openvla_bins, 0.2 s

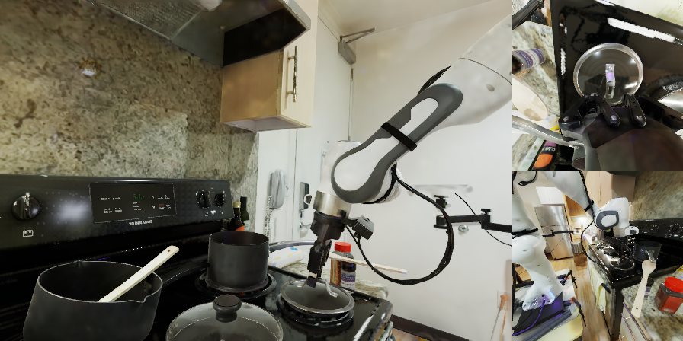R 144 269 646, -21 98 6, -43 -4 -90, 45. Camera 295, 5 -100 2

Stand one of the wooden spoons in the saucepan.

129 126 129 128 128 128 132
